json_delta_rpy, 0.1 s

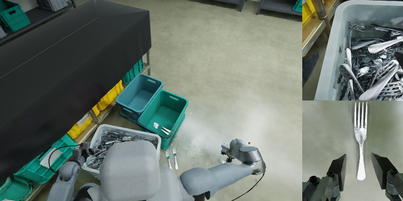R 254 -694 85, -7 -12 -99, 68 -73 4, 37. L 413 337 361, 77 -20 -61, -26 -97 -1, 101. Camera -107 -56 1471, 62 -4 -79, -10 -99 -3

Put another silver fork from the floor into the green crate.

{"right": {"position": {"x": -1.8, "y": -1.1, "z": -1.8}, "rotation": {"roll": -0.2, "pitch": 0.1, "yaw": -0.1}, "grip": 0.38}}
